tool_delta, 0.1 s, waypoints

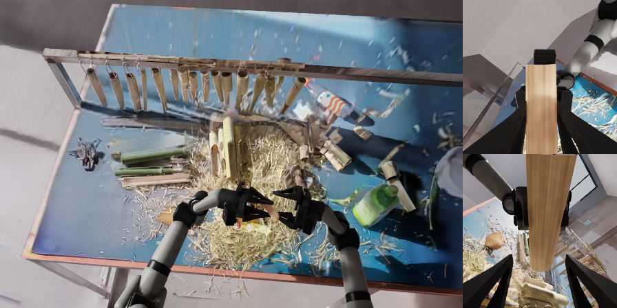R 121 998 401, -99 -8 14, 16 -74 65, 62. L 99 960 372, 97 -4 -25, -14 73 -67, 33. Camera 1220, 0 87 49, 100 0 0

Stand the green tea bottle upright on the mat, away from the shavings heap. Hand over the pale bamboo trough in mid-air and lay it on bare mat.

R499499511499499502501 L500504504499500500467
